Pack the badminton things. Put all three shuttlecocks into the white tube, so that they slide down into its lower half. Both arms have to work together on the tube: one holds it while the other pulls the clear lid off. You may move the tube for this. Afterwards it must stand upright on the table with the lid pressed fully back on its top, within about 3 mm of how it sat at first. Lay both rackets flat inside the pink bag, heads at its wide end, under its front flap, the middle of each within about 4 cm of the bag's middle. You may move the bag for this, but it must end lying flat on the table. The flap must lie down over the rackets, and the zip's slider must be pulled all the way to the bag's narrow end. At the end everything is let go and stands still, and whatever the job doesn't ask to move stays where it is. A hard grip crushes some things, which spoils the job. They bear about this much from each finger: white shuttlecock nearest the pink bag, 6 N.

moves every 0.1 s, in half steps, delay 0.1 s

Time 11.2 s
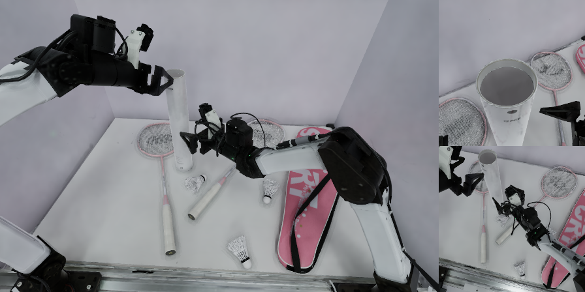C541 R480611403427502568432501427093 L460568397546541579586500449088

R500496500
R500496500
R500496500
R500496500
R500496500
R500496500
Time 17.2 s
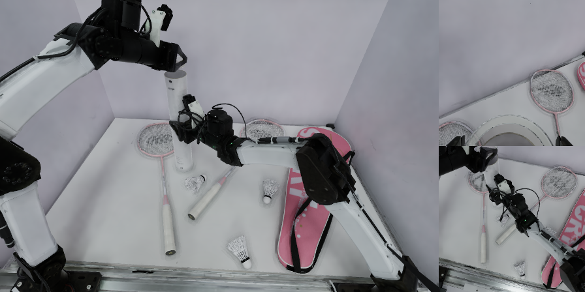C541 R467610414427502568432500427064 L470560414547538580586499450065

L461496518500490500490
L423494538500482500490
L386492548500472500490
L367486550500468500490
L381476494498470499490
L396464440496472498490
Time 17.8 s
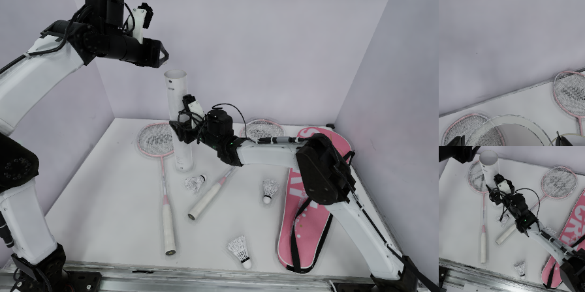C541 R467610414427502568432500427064 L450561422533541585593499464065

L419476384495476497490
L427488351493476496490
L448546380491474495490
L470602432489472494490
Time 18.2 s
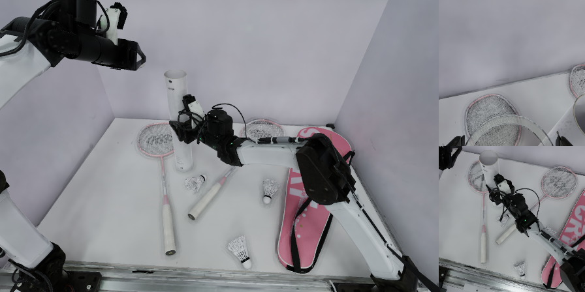C541 R467610414427502568432500427064 L438559404523543587597499474065

L495656488487472495490
L507676526489474494490
L506660531498474495490
L502636522509476491490
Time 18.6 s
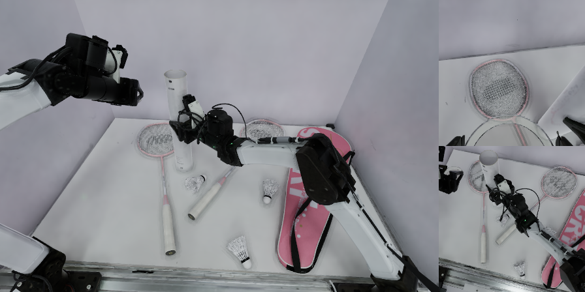C541 R467610414427502568432500427064 L437586400514555582599500483065

L498620508515478490490
L494616494517478489490
L483608480517478489490
L479600471519478490490
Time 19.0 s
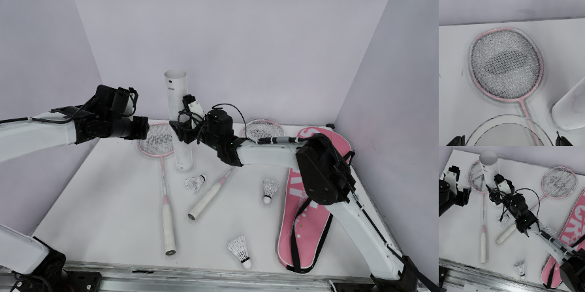C541 R467609414427501568432500427064 L435618398504560580600503493065

L472596458519478490490
L467594451519478490490
L462592444519480490490
L458586442519480490490
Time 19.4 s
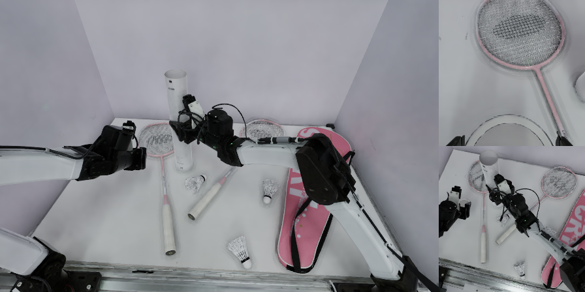C541 R467609414427501568432500427064 L430638389498561579600504499065

L468576458521484491490
L479568475522486489490
L495562497520490488490
L501564507517492489490
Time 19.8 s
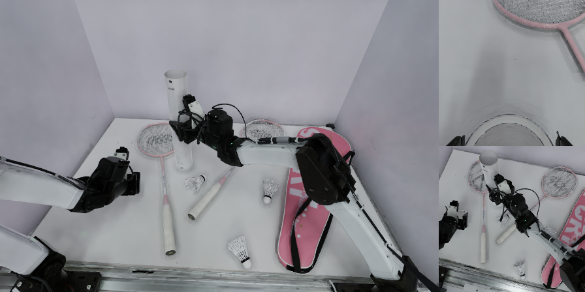C541 R467609414427501568432500427064 L424657380493560580600505505065

L507538513517494489490
L508512515520494488490
L508498511517496489490
L504506502513496493490
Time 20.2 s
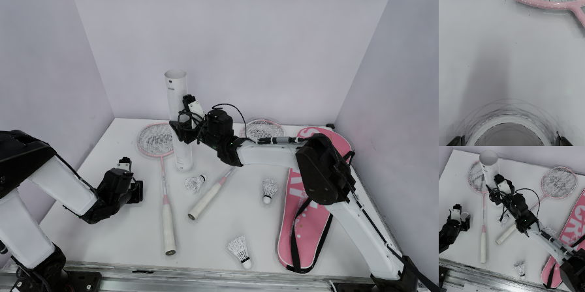C541 R467609414427501568432500427064 L425664382493557582600502506065

L501504498510496494490
L498504495506496497490
L497504489
L497504489
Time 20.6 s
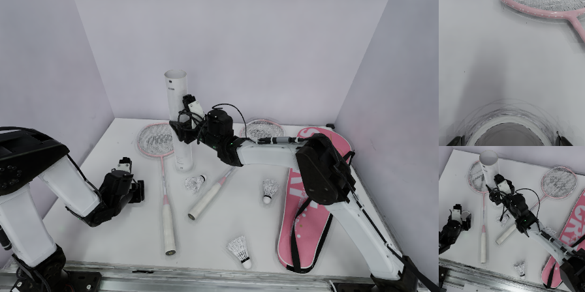C541 R467609414427501568432500427064 L425664383494554584600501507065

L497504489
L497504489
L496504491
L497504494
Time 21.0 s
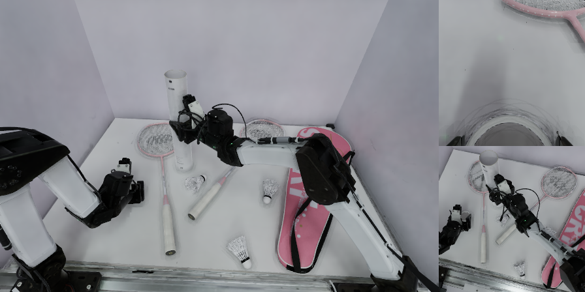C541 R467609414427501568432500427064 L425664382494553584600500507065

L497504496
L497502496
L499502497
L499504497
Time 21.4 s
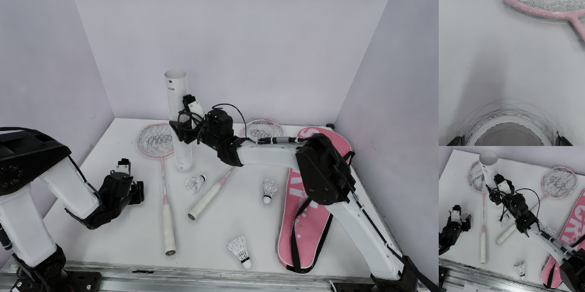C541 R467609414427501568432500427064 L425664382493553585600499508065

hold
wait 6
L498502499497500501524
L498502499497502501524
L498502499497500501519
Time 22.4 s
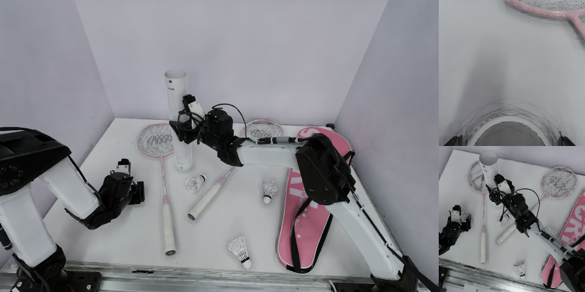C541 R467609414427501568432500427064 L425665381493554584600500508087

L501496503
L503494504
L503492506
L503490506
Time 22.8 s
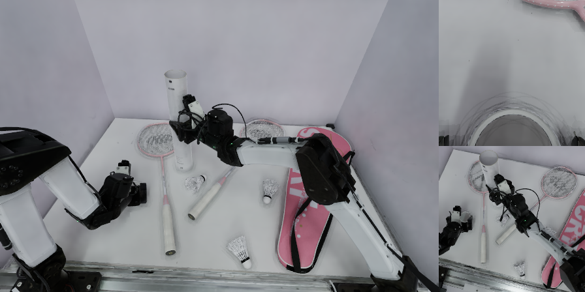C541 R467609414427501568432500427064 L424665381492555583600501508087

L503490506
R504466502 L505464507
R505432503 L506438506
R537418520500506500490 L534420518498512499500
R569406537500512500490 L561420530489520503500
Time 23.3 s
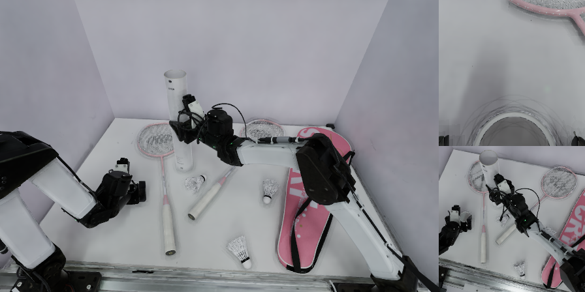C541 R467610414427504568432501427064 L425657382493552585600499508087

R606408552503518504490 L602454534472536510500
R636412568506524506490 L629488525458548519500
R651420573507526508490 L641506507449558523500
R646424571509524509490 L643514494446560526500
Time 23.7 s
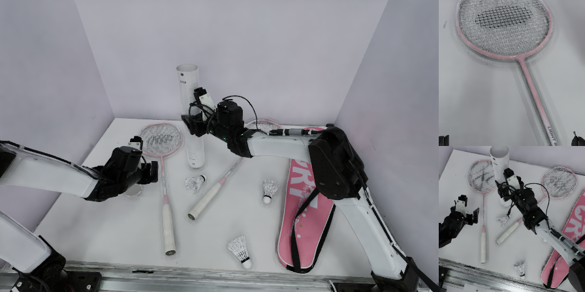C541 R483608423434509575425501434064 L443645390508558581600499491087

R596422542512516511490 L639512476445562527500
R551416516516508513490 L637502464447564526500
R515412497516502513490 L629494444447564524500
R499414486516498513490 L623490430447564524500
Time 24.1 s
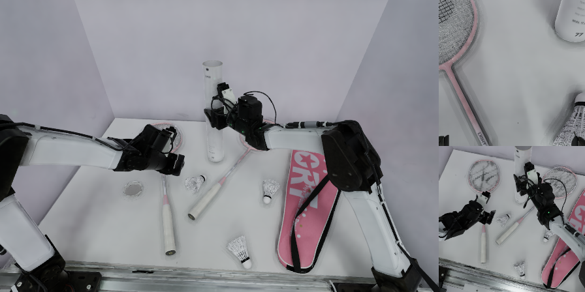C541 R496609431441510580420500440064 L463641391522572566594502466087

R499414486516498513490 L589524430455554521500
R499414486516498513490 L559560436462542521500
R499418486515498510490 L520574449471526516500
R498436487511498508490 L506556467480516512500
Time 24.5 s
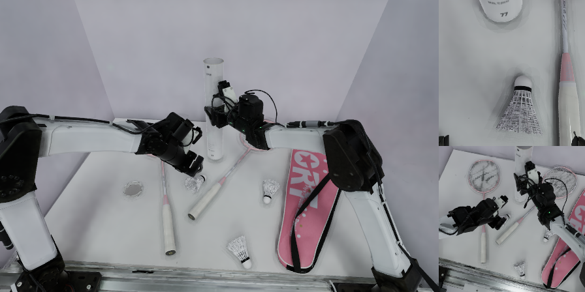C541 R497603431440505580420500440064 L477643384528585544583501444087

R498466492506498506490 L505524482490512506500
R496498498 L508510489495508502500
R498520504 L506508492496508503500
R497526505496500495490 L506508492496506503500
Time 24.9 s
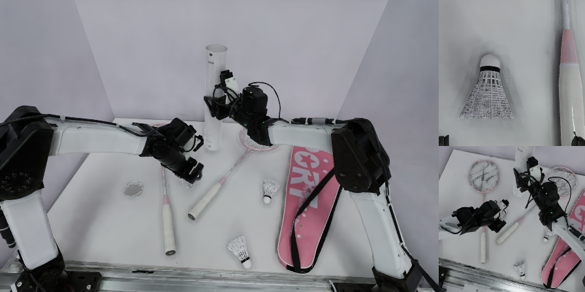C541 R497595429440499580420500440064 L477645382528587541582501443087

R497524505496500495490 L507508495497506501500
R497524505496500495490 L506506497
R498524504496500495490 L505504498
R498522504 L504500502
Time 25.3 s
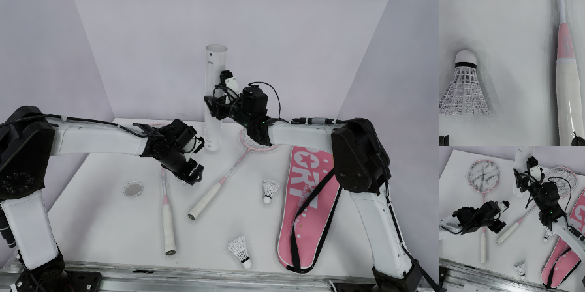C541 R497595429440499580420500440064 L478646381528588539581500441087

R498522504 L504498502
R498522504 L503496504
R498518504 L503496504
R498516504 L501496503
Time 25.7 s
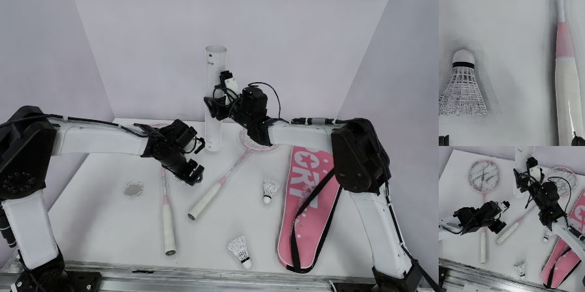C541 R496596429440501580420500440064 L478646381528588539580500440087

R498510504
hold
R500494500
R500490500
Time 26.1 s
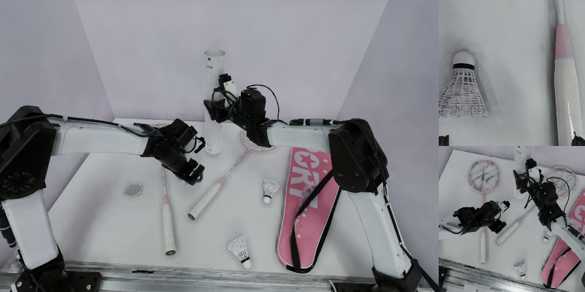C541 R496599430440503580420500440064 L478646382529588539580500440087

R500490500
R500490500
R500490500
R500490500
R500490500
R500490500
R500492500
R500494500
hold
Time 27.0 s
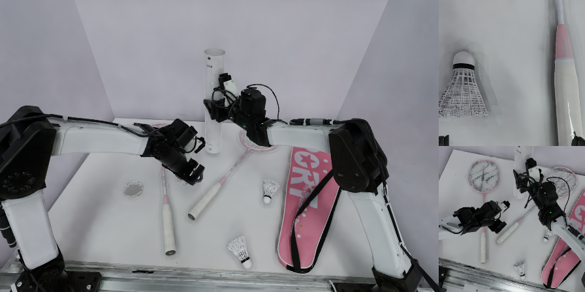C541 R496598430440502580420500440064 L478646382529588539580500440087

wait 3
L477496522483494511500
L457494543466488525500
L442496558453486534505
L419512554443484540505
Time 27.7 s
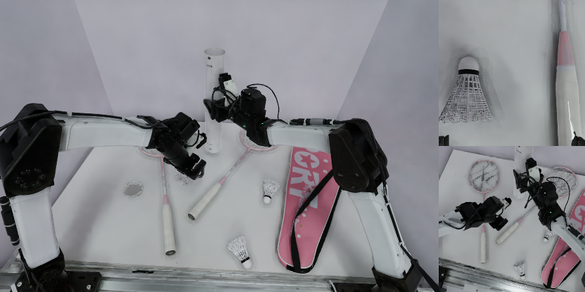C541 R496598430440502580420500440064 L479641390524591534583500444088

L420550510449490536500
L439572474458496528500
L459586453470502518500
L478584461481504510500
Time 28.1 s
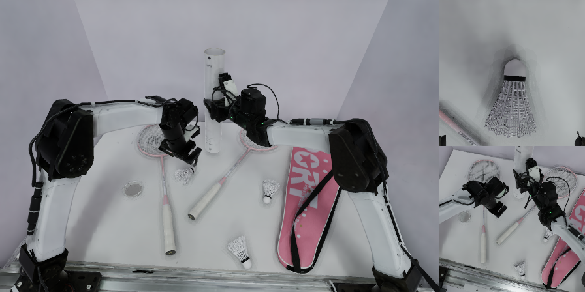C541 R496598430440502580420500440064 L470646396511597521586501450091

L485588474486504509500
L494588486491504504500
L499576493495504502500
L498568495
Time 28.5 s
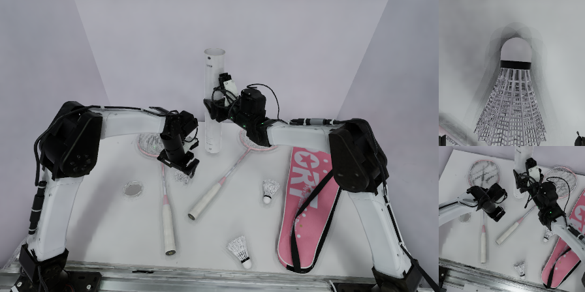C541 R496598430440502580420500440064 L468656392507599515586501449091

L498546495
L498532495
L497522494
L496520491
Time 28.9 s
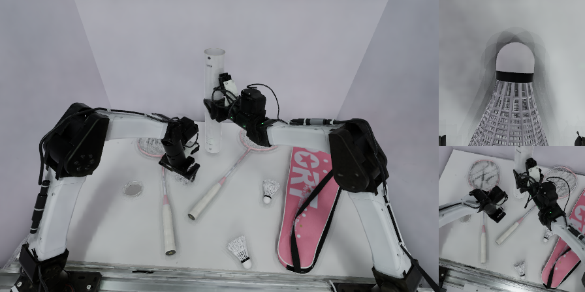C541 R496598430440502580420500440064 L468661393508598516586501449091

L493522487494502503500
L494522486494502503500
L493520487494502503500
L494514490
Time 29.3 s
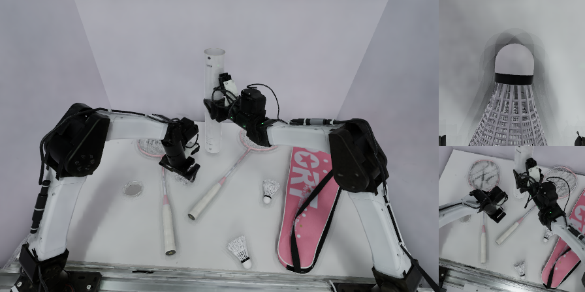C541 R496598430440502580420500440064 L468663392508599515586501448091

L497506496
hold
hold
hold
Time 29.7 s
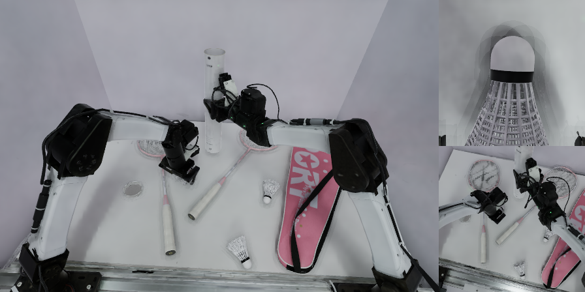C541 R496598430440502580420500440064 L468664391508599514585501448091

L499498497500500500462
L498500499500498500462
L498500499500498500475
hold
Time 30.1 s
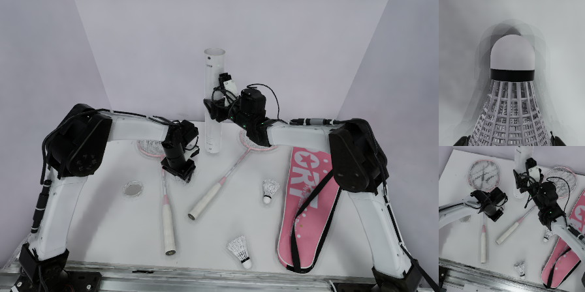C541 R496598430440502580420500440064 L468664391507599513585501448056

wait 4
L500456500
L500414500
L498370499499496497500
L502332501502492492500
L500308496500478479500
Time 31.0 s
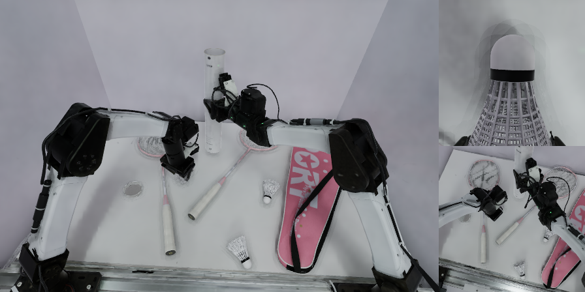C541 R496598430440502580420500440064 L468655391506599511585500448056

L494300481496464469500
L486318470489452460500
L478338465483442455500
L478356461479436450500
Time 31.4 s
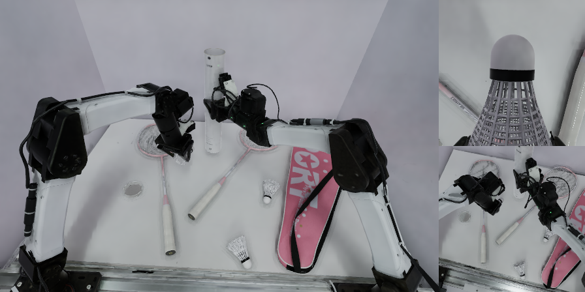C541 R496598430440502580420500440064 L468632389519597512592486463056

L483364459478436448500
L488364455476436442500
L489366449475438441500
R481504490513498498490 L483370441467440442500
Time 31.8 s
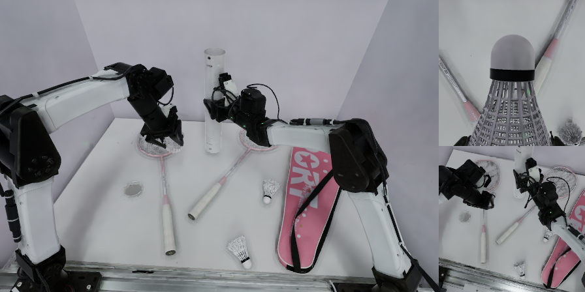C541 R496598430440502580420500440064 L466617385536593511593465490056

R462508478527494496490 L484374440466442441500
R444516468538490493490 L485376433461446441500
R433536464541490490490 L484378428459448440500
R430554465541490486490 L483374421458452439500
